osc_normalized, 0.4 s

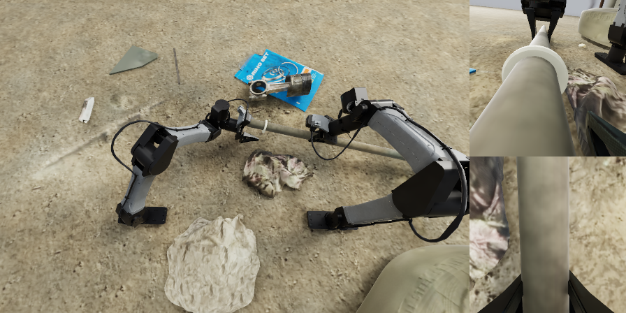R 337 -314 108, 7 43 -90, 99 -17 0, 33. L 362 -84 94, -19 -97 -14, -98 17 11, 71. Camera 51 0 722, 30 2 -96, 2 -100 -1

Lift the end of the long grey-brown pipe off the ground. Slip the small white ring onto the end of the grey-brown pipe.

[-0.157, -0.019, -0.037, -0.049, 0.014, 0.025, 1.00, -0.024, 0.272, 0.069, 0.128, -0.008, -0.022, -0.47]
